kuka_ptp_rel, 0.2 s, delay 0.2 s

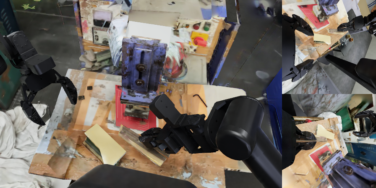R joints -46 -35 38 -128 -70 86 -5, 395 4 121, 26 58 -78, 91 -41 0, 6. L joints -86 67 -87 -90 31 -12 -94, 391 263 177, -34 -46 -82, -82 57 2, 101. Camera 3 1 855, 61 4 -79, 15 -99 6

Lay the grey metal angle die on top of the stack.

R: PTP_REL {A1 -0.11, A2 0.09, A3 0.19, A4 0.09, A5 0.45, A6 0.08, A7 0.50}
R: GRIP(0.0)
L: GRIP(100.4)
